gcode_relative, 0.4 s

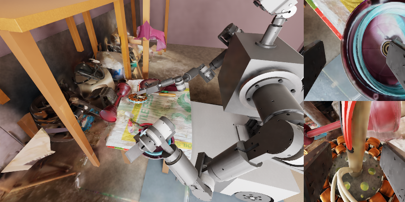R 577 -146 85, 89 21 -40, 7 -94 -35, 47. L 427 288 109, 24 -42 -87, -61 -76 20, 61. Camera 292 624 744, 18 -71 -68, -97 -24 0

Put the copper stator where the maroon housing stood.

T1 G91 G1 X7.8 Y0.8 Z-3.0 A-0.2 B0.0 C0.1 S1.7
T2 G91 G1 X0.0 Y0.0 Z0.0 A0.0 B0.0 C0.0 S60.4
